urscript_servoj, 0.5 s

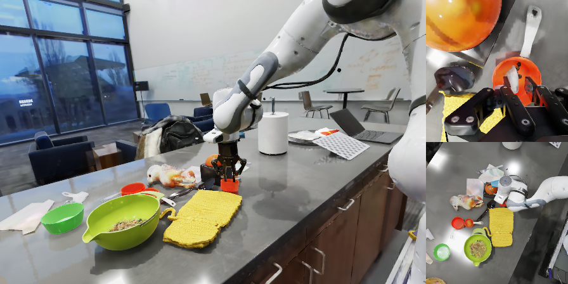R joints -32 22 27 -117 -16 137 -124, 588 -59 44, 0 -1 -100, -79 -62 0, 29. Camera 27 482 412, 74 -62 -26, -65 -75 -7
servoj([-0.5603, 0.3843, 0.4766, -2.0506, -0.2724, 2.3844, -2.1584])
rq_move(170)

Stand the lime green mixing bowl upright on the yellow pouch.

servoj([-0.5473, 0.2649, 0.5256, -1.9746, -0.1663, 2.1963, -2.1409])
rq_move(145)
